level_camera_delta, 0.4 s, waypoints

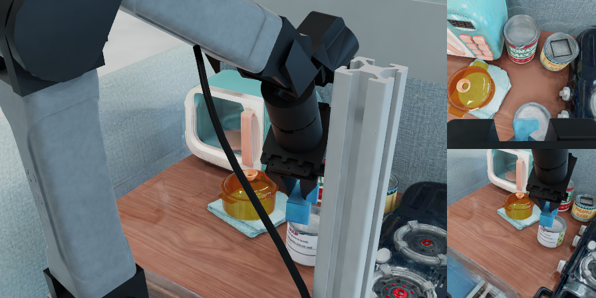R 97 406 613, 23 82 53, 92 0 -40, 13. Camera 511, 0 48 88, 100 0 0

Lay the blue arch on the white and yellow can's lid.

R502502502502501501494
